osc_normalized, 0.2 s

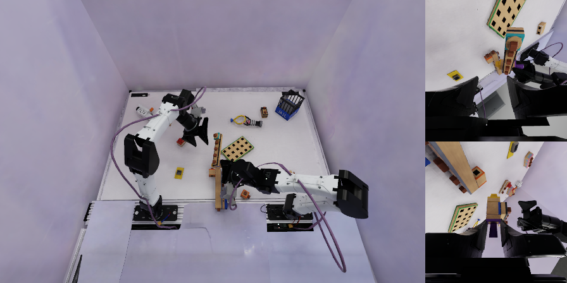R 189 -12 132, 44 65 -62, 0 69 73, 31. L 282 95 172, -12 -53 -84, -20 -82 54, 68. Camera -178 27 953, 51 1 -86, 0 -100 -2

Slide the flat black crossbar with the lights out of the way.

[0.000, 0.000, 0.000, 0.000, 0.000, 0.000, 1.00, 0.021, -0.050, -0.005, -0.055, 0.112, 0.046, -0.64]
